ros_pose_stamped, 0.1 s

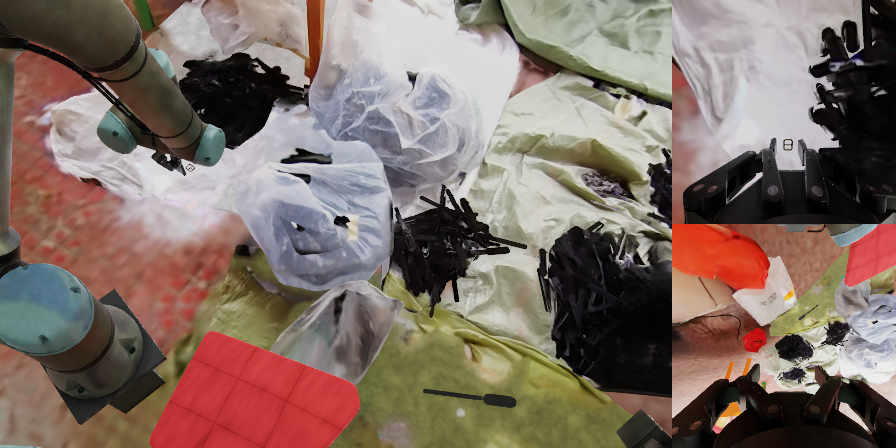R 369 -342 593, 47 0 -88, 1 100 0, 87. L 363 626 18, 0 0 -100, 99 12 0, 37. Camera 119 -177 1101, 32 37 -87, 75 -66 0
right_pose: {position: {x: 0.3686, y: -0.3417, z: 0.5926}, orientation: {x: 0.006, y: 0.970, z: 0.000, w: 0.243}}
right_gripper: {position: 0.0872}
left_pose: {position: {x: 0.3633, y: 0.6260, z: 0.0178}, orientation: {x: 0.662, y: 0.750, z: 0.000, w: 0.001}}
left_gripper: {position: 0.0371}

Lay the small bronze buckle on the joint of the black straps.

left_pose: {position: {x: 0.3644, y: 0.6275, z: 0.0169}, orientation: {x: 0.661, y: 0.751, z: 0.002, w: 0.001}}
left_gripper: {position: 0.0365}
